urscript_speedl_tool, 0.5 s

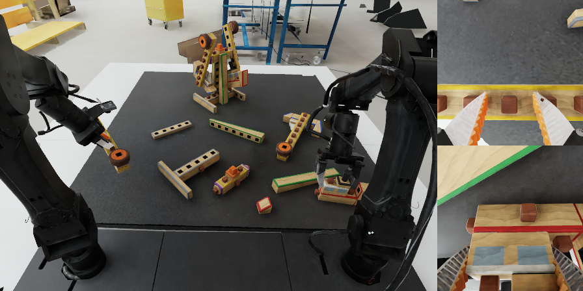R 327 500 435, -8 87 -49, 98 -1 -18, 63. L -321 428 529, 31 89 35, 61 10 -79, 41. Camera 557, 0 64 77, 100 -1 0

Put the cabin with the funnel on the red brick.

speedl(in_tool([-0.013, 0.001, -0.010, 0.00, -0.03, 0.00]), a=5) # right
rq_move(110) # right
speedl(in_tool([0.000, 0.000, 0.000, 0.00, 0.00, 0.00]), a=5) # left
rq_move(127) # left
